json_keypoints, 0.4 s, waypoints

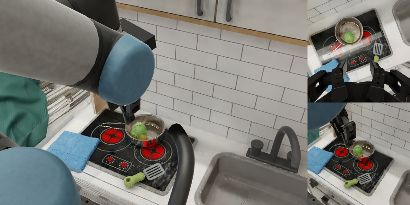R 308 52 154, 17 -6 -98, -43 -90 -2, 46. Camera -151 -222 581, 73 32 -61, 40 -92 0
{"arm": {"points": [287.3, 58.7, 272.3, 321.6, 81.6, 154.9, 293.5, 22.0, 153.6]}}

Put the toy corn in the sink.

{"arm": {"points": [368.8, 55.8, 193.7, 402.3, 79.1, 76.1, 374.3, 19.3, 74.8]}}
